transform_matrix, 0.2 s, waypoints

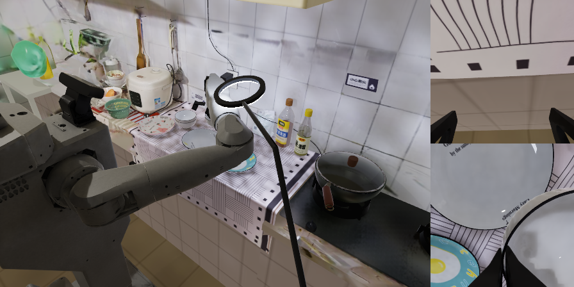R 701 -22 134, 13 7 -99, 86 48 15, 3. L 429 290 -217, 87 9 -48, 1 -99 -16, 89. Base. Camera -219 -811 838, 63 54 -56, 65 -76 0
right matrix: -0.485 0.865 0.128 0.701 0.874 0.480 0.072 -0.022 0.001 0.147 -0.989 0.134; gripper: 0.003
left matrix: 0.490 0.014 0.871 0.429 -0.137 -0.986 0.093 0.290 0.861 -0.165 -0.482 -0.217; gripper: 0.089
base: 0.000 0.000 0.000

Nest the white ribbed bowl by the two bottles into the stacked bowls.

right matrix: -0.505 0.854 0.128 0.695 0.863 0.499 0.077 0.000 0.002 0.149 -0.989 0.134; gripper: 0.000
left matrix: 0.498 0.010 0.867 0.429 -0.139 -0.986 0.091 0.289 0.856 -0.166 -0.489 -0.217
